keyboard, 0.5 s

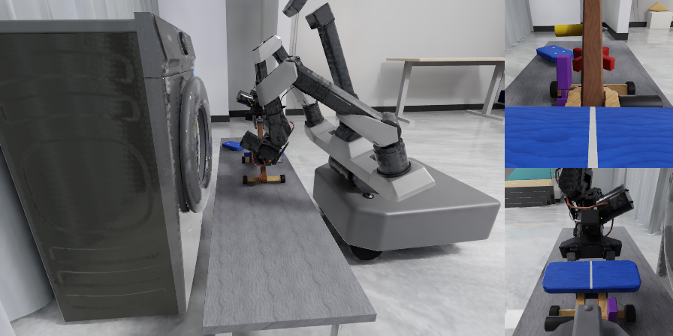R 30 287 1184, 5 46 -89, -100 0 -5, 21. L 42 379 1003, -7 49 87, 100 0 7, 53. Camera 770, 0 37 93, 100 1 0

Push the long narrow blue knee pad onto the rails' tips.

R> x21 L> a1 r1 w1 z19
